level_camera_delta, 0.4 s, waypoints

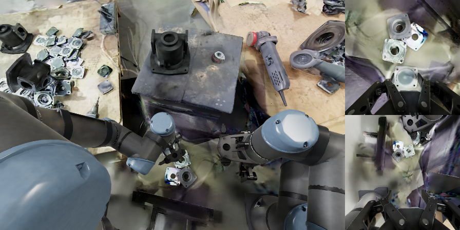R 204 611 99, 0 100 -1, 4 1 100, 88. L -43 818 190, -1 100 -1, -89 -1 -46, 68. Camera 871, -2 92 40, 100 2 0

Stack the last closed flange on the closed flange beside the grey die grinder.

R500500500500500500500 L390391537500480499475
